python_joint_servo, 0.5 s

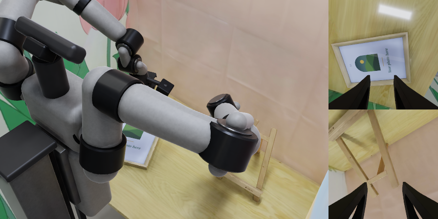R joints -74 78 -90 -123 -47 2 -43, 407 -236 273, 49 -5 -87, 49 84 23, 45. L joints -105 31 -105 -114 80 47 -5, 314 50 276, 11 -6 -99, -97 -23 -10, 30. Camera -323 -573 1097, 55 46 -69, 65 -76 0
right.servo_j([-1.294, 1.369, -1.567, -2.148, -0.822, 0.038, -0.750])
right.gripper.move(0.045)
left.servo_j([-1.825, 0.549, -1.833, -1.990, 1.397, 0.824, -0.087])
left.gripper.move(0.030)

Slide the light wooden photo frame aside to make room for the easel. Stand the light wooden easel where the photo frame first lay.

right.servo_j([-1.302, 1.371, -1.563, -2.101, -0.924, -0.040, -0.668])
right.gripper.move(0.046)
left.servo_j([-1.683, 0.517, -1.891, -1.916, 1.392, 0.754, -0.063])
